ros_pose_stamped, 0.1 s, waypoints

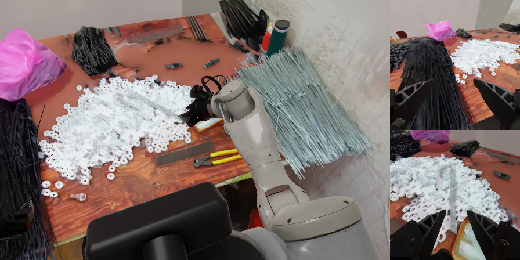R 555 -205 66, 56 42 -71, 61 -79 1, 47. L 359 312 156, 79 -19 -58, -25 -97 -2, 82. Camera -14 7 846, 52 -23 -82, -34 -94 4
right_pose: {position: {x: 0.5550, y: -0.2050, z: 0.0662}, orientation: {x: -0.875, y: -0.297, z: -0.363, w: 0.120}}
right_gripper: {position: 0.0472}
left_pose: {position: {x: 0.3595, y: 0.3123, z: 0.1561}, orientation: {x: 0.880, y: -0.114, z: 0.458, w: 0.049}}
left_gripper: {position: 0.0824}

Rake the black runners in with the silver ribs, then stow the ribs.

right_pose: {position: {x: 0.5580, y: -0.2029, z: 0.0621}, orientation: {x: -0.875, y: -0.298, z: -0.361, w: 0.121}}
right_gripper: {position: 0.0466}
